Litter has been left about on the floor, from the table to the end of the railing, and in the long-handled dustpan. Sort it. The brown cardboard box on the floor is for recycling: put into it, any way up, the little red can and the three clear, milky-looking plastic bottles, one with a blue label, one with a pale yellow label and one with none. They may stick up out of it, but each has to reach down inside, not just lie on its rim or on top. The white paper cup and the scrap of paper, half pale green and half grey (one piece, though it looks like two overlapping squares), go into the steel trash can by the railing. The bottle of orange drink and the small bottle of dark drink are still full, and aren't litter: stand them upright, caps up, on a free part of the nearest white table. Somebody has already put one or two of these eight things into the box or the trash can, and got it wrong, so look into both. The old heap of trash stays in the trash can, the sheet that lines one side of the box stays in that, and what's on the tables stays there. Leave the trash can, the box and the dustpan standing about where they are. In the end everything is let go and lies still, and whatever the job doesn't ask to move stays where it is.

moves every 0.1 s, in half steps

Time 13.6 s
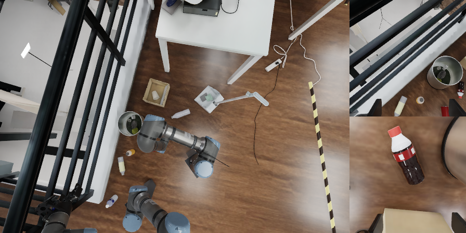C585 R451914280486594532401486497087 L364720178472587541582500558088

R488700423509432472500
R501682428508436474500
R507654437508446479500
R508610454505462486500
R507568473504476491500
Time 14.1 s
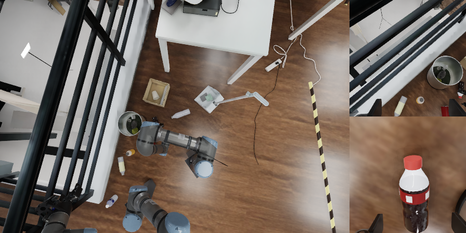C585 R450939270488594532406499467087 L364720178472587541582500558088

R503534485502488497500
R502516494501494498500
R499506497
hold
hold
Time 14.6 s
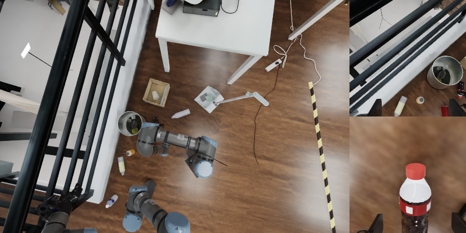C585 R451943269487594532407500463087 L364720178472587541582500558088

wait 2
R497504508500500500494
R494510515500500500494
R492518521500500500494
R492522526
R492526526
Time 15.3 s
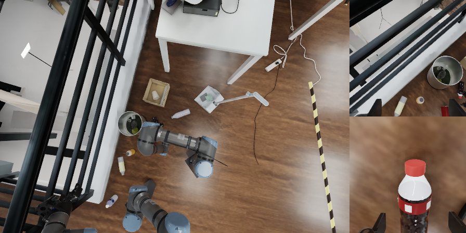C585 R449944271487594532407500463081 L364720178472587541582500558088

R492530526
R491532523
R492534521
R496526517
R497526515
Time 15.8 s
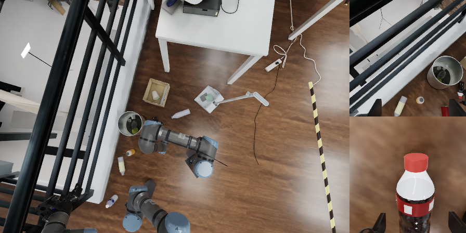C585 R448949275487594532407500463081 L364720178472587541582500558088

R496524512
R498522510
R499524509
R499524509
R499524509
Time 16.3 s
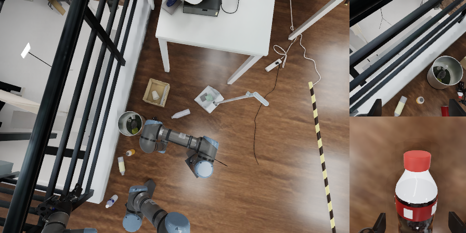C585 R447952276487594532407500463081 L364720178472587541582500558088

R498520506
R498518506
R499516504
R499516504
R501516506
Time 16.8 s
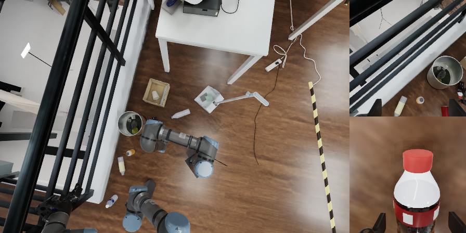C585 R447955277487594532407500463081 L364720178472587541582500558088

R501514506
R501512503
R501510503
R501510503
R501510503
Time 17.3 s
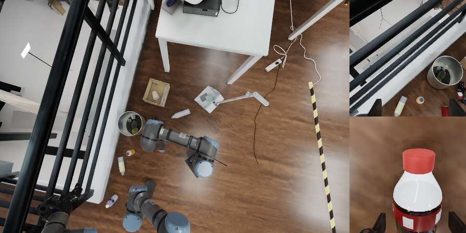C585 R447956278487594532407500463081 L364720178472587541582500558088

R501510503
R501510503
R501510503
R501508503
R501508503
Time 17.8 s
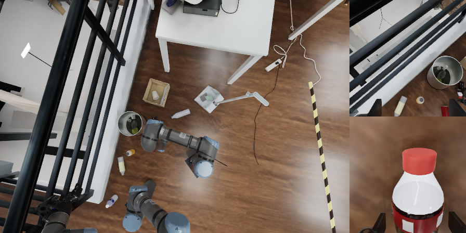C585 R447958278487594532407500463081 L364720178472587541582500558088

R501508503
R501508503
R502508501
R502508501
R502508501
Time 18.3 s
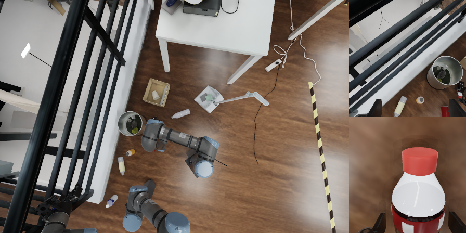C585 R447959278487594532407500463081 L364720178472587541582500558088

R501508503
R502506501500500500460
R502504501500500500460
R502502501500500500460
hold
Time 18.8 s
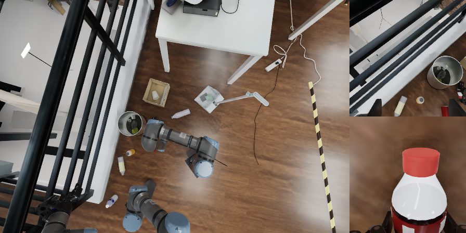C585 R447960279487594532407500463060 L364720178472587541582500558088

R502500501500502500460
R502500501500502500460
R500500500500502500460
R500500500500500500460
hold
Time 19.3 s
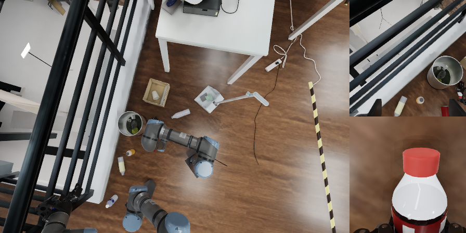C585 R447960279487594532407500463053 L364720178472587541582500558088

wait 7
R500468500
R500436500500502500490
R502390504499508502490
R500352510502516504490
R505328518503526507490
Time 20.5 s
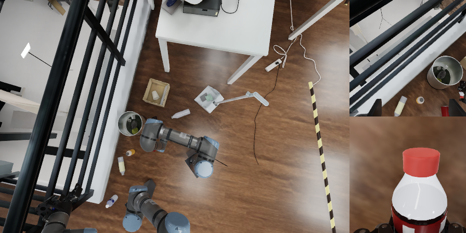C585 R447949279488594532406500466053 L364720178472587541582500558088

R506360516503524507490
R508354520504528508490
R510348524505534511490
R512332528507540515490
R514318532509546516490
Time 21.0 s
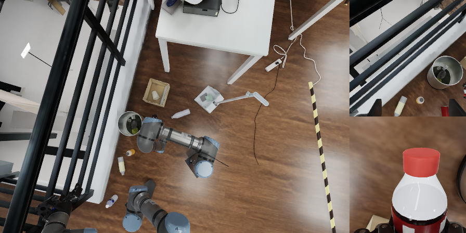C585 R448926282489593536402496481053 L364720178472587541582500558088

R511356527505538513490
R511352527507540515490
R512348528507540515490
R514334529507544517490
R516320533509548518490
